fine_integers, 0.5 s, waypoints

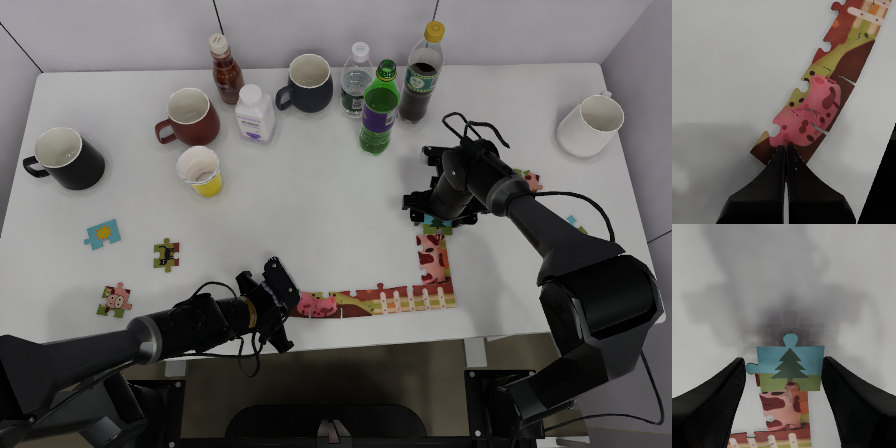R 308 -205 35, 0 1 -100, -7 -100 -1, 62. L 159 64 14, 26 -45 -86, -85 -52 1, 0. Camera -3 -2 848, 35 -3 -94, -2 -100 2
30838,-20507,3486,-31252,1082,12,6178,15909,6416,1416,24370,-13580,6653,0

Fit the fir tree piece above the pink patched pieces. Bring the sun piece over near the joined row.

31584,-19531,2792,-31327,-469,-32,5090,15634,7076,534,24629,-13567,6375,0
